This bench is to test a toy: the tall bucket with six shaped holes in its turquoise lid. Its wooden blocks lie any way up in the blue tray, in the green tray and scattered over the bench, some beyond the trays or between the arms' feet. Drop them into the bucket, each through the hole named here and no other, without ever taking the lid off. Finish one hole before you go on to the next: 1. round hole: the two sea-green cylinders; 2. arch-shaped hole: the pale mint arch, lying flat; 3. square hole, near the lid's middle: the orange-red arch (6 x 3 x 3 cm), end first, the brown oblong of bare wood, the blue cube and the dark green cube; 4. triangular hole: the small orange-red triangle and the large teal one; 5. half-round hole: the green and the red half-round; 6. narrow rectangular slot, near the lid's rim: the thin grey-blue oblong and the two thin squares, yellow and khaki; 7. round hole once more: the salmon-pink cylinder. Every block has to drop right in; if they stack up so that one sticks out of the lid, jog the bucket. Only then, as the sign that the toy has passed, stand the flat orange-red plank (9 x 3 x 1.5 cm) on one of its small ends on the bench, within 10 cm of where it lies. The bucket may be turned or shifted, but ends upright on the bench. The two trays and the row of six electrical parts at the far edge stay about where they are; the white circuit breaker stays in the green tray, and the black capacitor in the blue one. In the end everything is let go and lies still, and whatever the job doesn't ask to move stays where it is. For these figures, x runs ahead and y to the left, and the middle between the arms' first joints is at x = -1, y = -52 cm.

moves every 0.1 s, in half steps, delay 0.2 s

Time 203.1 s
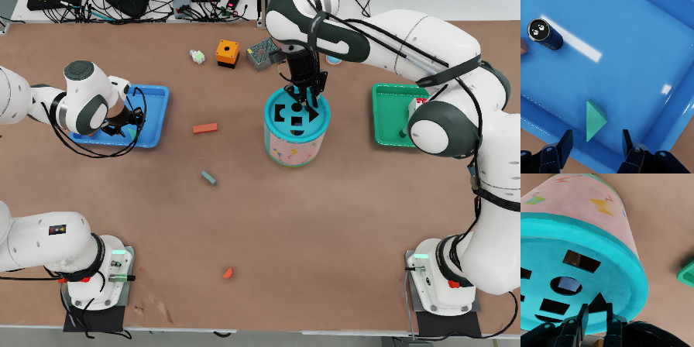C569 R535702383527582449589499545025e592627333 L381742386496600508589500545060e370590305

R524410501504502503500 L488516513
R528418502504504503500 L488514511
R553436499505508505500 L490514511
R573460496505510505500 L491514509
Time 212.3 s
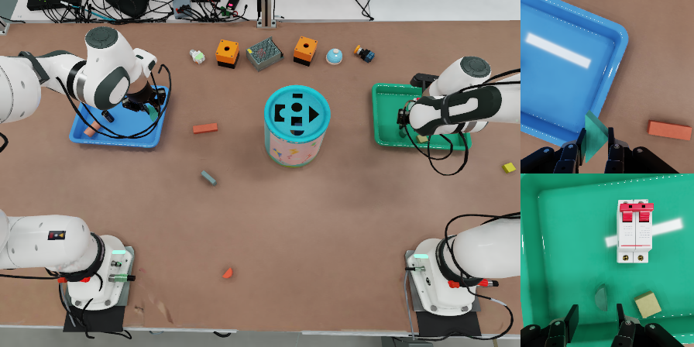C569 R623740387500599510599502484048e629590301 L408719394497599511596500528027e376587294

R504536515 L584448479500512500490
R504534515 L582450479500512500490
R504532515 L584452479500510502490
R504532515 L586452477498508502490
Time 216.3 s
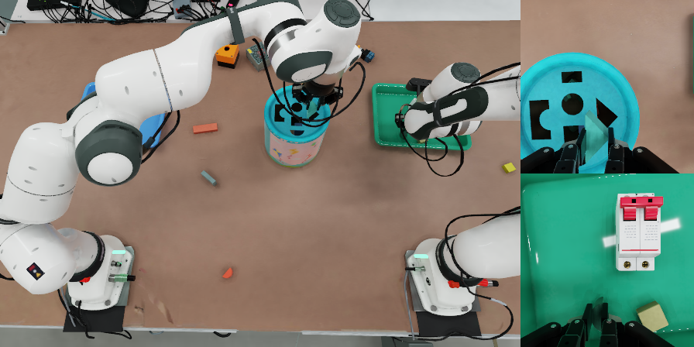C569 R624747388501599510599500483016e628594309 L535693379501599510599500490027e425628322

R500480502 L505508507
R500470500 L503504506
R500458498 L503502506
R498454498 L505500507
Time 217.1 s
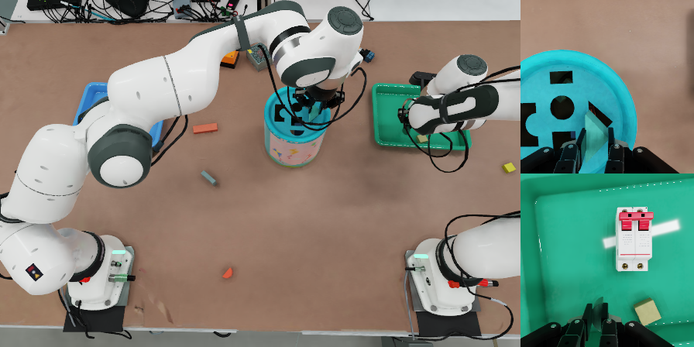C569 R624740389501599511599501483016e629591303 L536698379500600509599501490027e428632322

R500478498 L505498507
R500480498 L503498505
R500486498 L503496505
R500492498 L503500505
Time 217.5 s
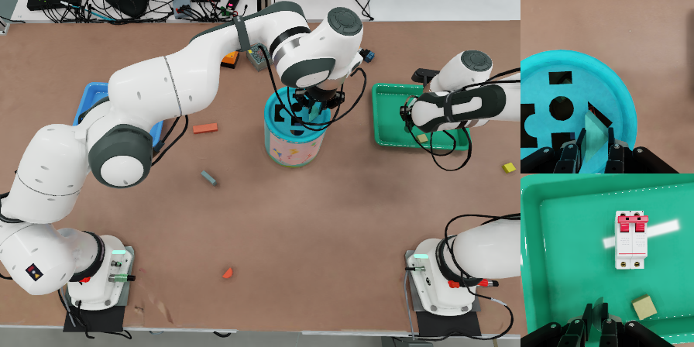C569 R624736389501599511599501483016e630590299 L537699379500600509599501490027e428632322

L503502505
L503504505
L501506504
L501502504
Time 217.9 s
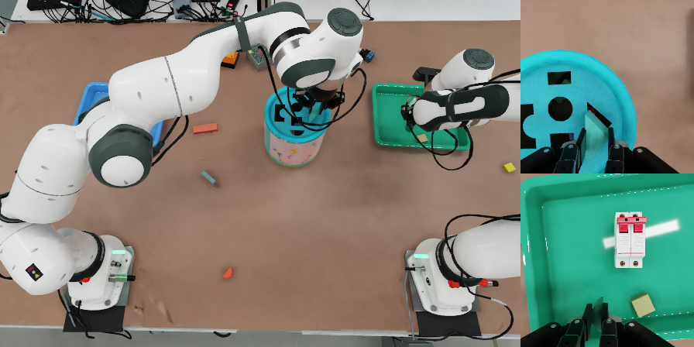C569 R624735388501599510599501483016e630589298 L537699379500600509599501490027e428632322

L501500504
L501500504
L501500504
L501500504
hold
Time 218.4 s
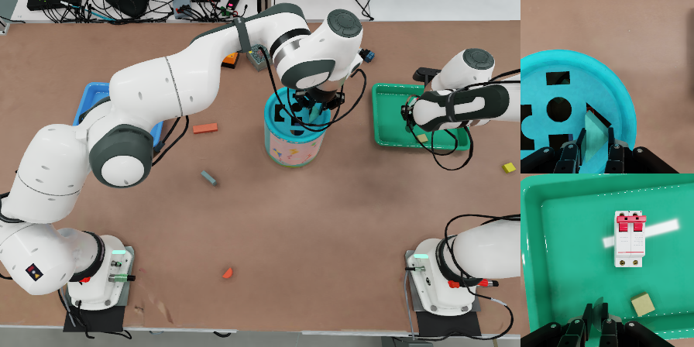C569 R624735388501599510599500483016e630589298 L537700379501600509599500490027e428632322

hold
hold
L496500497
L496500497
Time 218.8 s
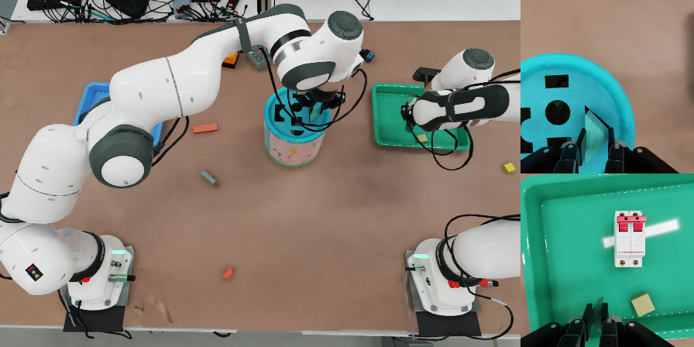C569 R624735388501599510599500483016e630589298 L537700380501599511599500490027e428632322

L496500497
L496500497
L496500497
L496500497
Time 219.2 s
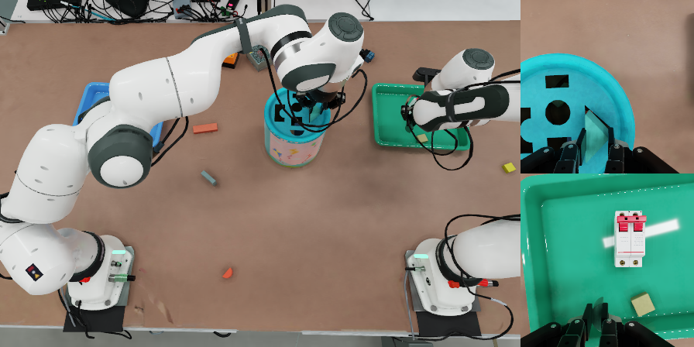C569 R624735388501599510599500483016e630589298 L537700380501599512599501490027e428632322

L496500497
L496500497
hold
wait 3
L498500500498498500490
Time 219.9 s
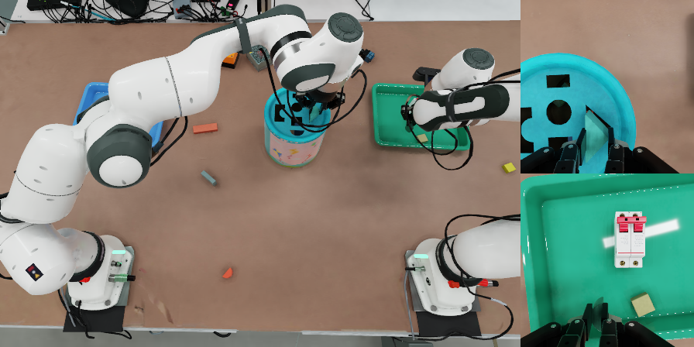C569 R624735388501599510599500483016e630589298 L537700380501599512599501490027e428631322

L498500502498494502490
L499500504498492502490
L499500506498490502490
L501500506498492500490
L503500505
L505500505
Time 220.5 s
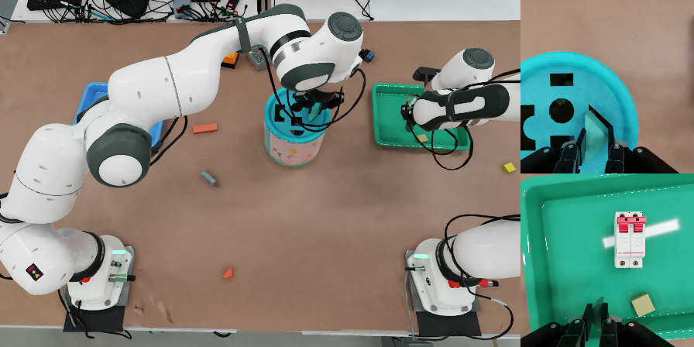C569 R624735388501599510599500483015e630589298 L536700380500599512600501493027e428631322

L505500505
L505500505
L505500505
L508500503
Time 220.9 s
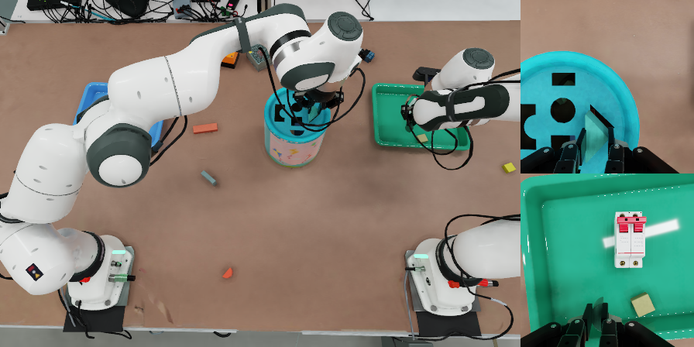C569 R624735388501599510599500483015e630589298 L536700380499599512600501494027e428631322

L510500501
L510500499
L508500499
L508500497
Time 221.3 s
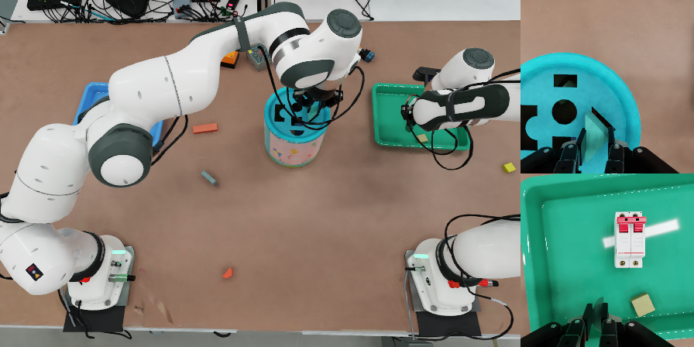C569 R624735388501599510599500483015e630589298 L536700381499599511600501496027e428632323

L505500497
hold
hold
L500494502
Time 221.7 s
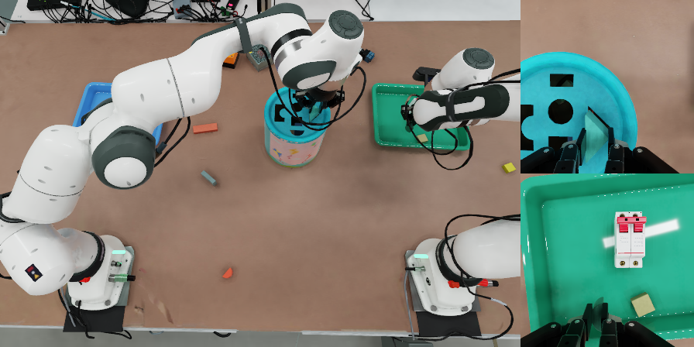C569 R624735388501599510599500483015e630589298 L537700380500599511600501496027e429633322

L500492502
L500494502
L498496502
hold
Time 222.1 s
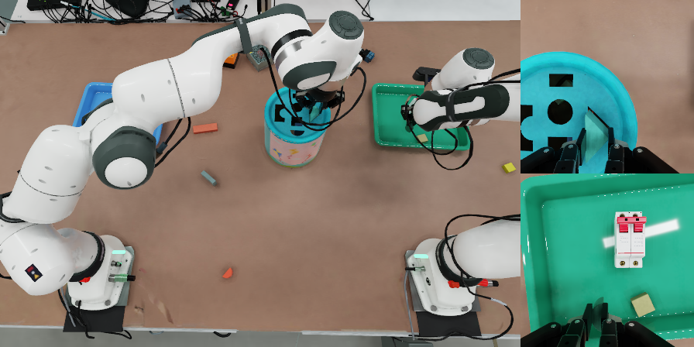C569 R624735388501599510599500483015e630589298 L537700380500599511600501495027e429634322

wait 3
L498500500
L498502500
L498504500
L498506500
L498508500
L498512500
L498514500
L500514500
L500514500
L500514500
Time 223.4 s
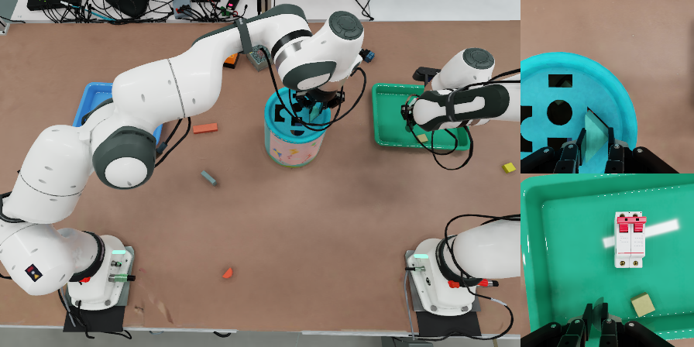C569 R624735388501599510599500483015e630589298 L537701380500599511600501495027e429634322

L500512502
L500512502
L500510502
L500510500
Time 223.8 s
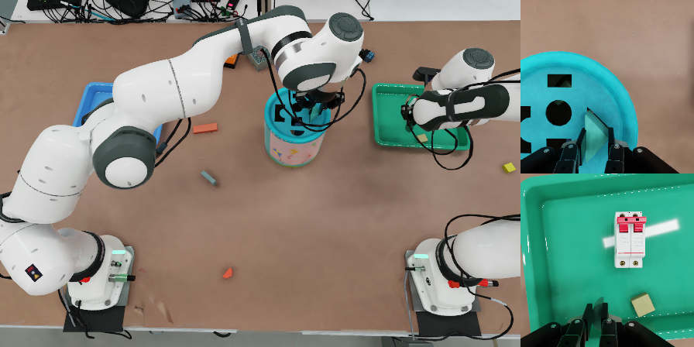C569 R624735388501599510599500483015e630589298 L537701380500599511600501495027e429634322

L500510500
L500508500
L498504500
hold
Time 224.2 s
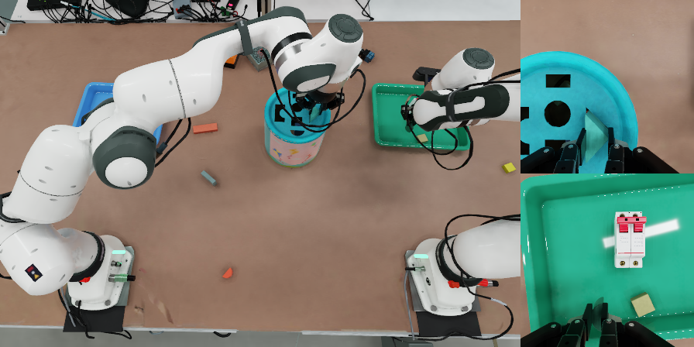C569 R624735388501599510599500483015e630589298 L537702380500599511600501494027e429634322

hold
hold
hold
hold
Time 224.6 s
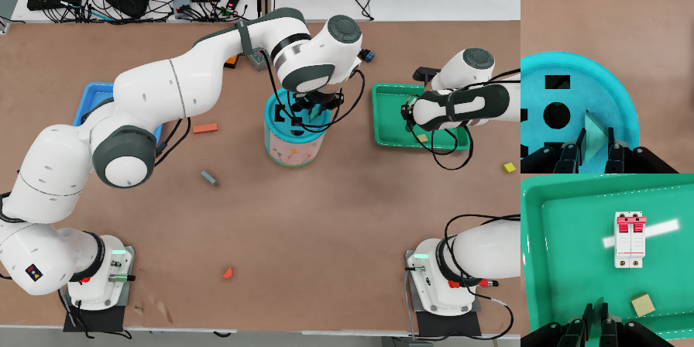C569 R624735388501599510599500483015e630589298 L537703381500599511600501494027e429634323

hold
hold
hold
hold
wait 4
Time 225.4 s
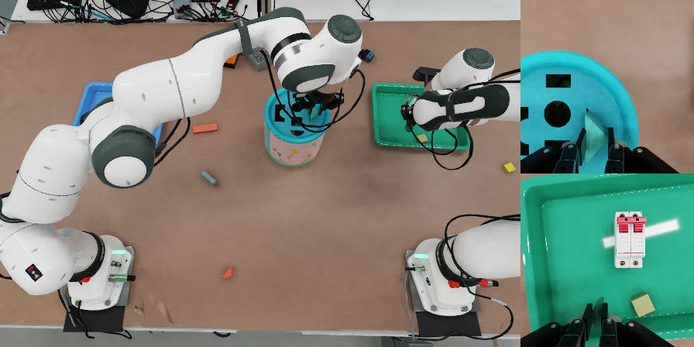C569 R624735388501599510599500483015e630589298 L537702380500599511600501495027e428633323

hold
L500502502
L500504502
L500504502500500500514
L500504500500500500509
L502504500500500500509
hold
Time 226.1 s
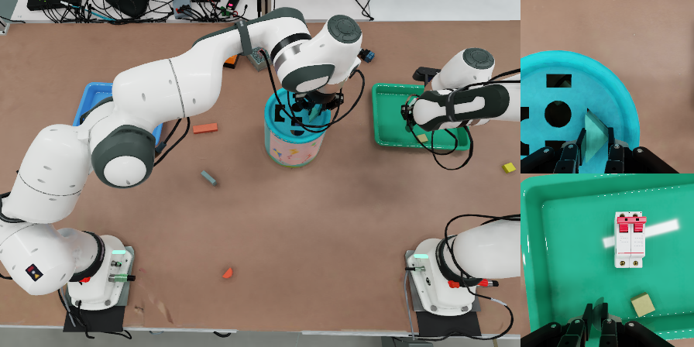C569 R624735388501599510599500483015e630589298 L537703380500599511600501495031e428633323

hold
hold
hold
hold
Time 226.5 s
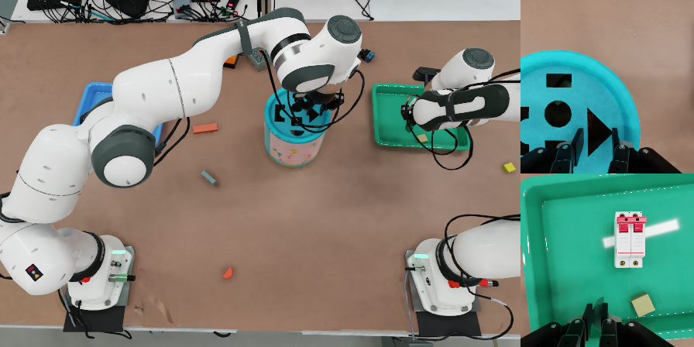C569 R624735388501599510599500483015e630589298 L537703380500599511600501495036e428633323

hold
hold
hold
hold
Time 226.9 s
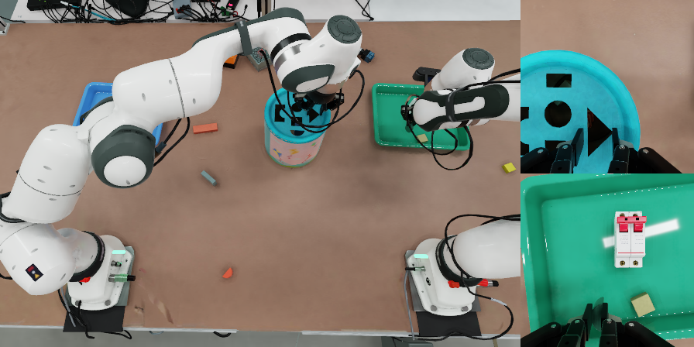C569 R624735388501599510599500483015e630589298 L537703380500599511600501495036e428633323

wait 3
L502492500
L502480500
R494488499 L502460500
R488476498500496500490 L502442502
R469454494500488500490 L490436485
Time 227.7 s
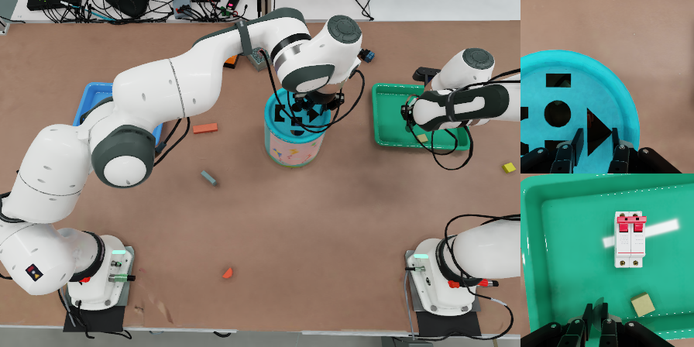C569 R624735388501599510599500483015e630589298 L537702380500599511600500495036e428633323

R451434487498478500490 L480438467500498502500
R446424483500474500490 L472448456
R439414475500466500490 L459462446497494504500
R437412471502462500490 L450476441497492506500
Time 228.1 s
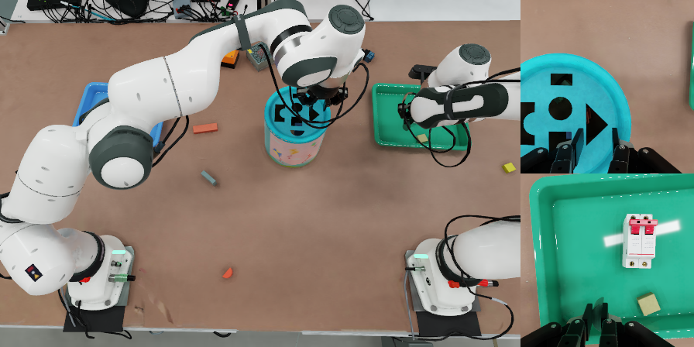C569 R619732389501600509599500488015e629589296 L538695379502599512600498496036e428631322

R436414469502460500490 L443486442499490504500
R432416468502460500490 L440494439499488504532
R428418468500458502490 L438498437499488504532
R434426469500460502490 L439498441499488504529
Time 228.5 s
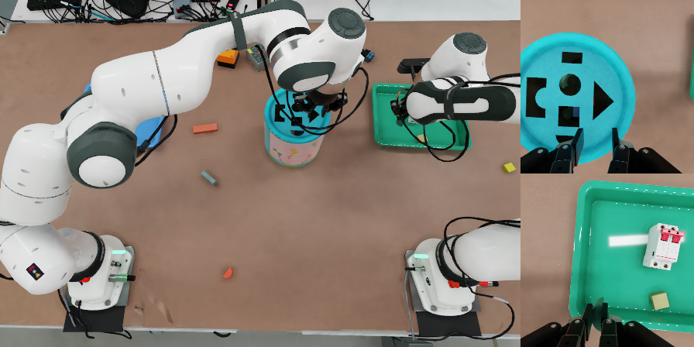C569 R610722387500600509600499505015e630587288 L535692371501599510600499500037e423623320

R431428470500460502490 L438500439500488502517
R429430470499458504490 L438502435500486502505
R437438471499462504490 L441500444500486502500
R433438471499462506490 L438502439502484502500
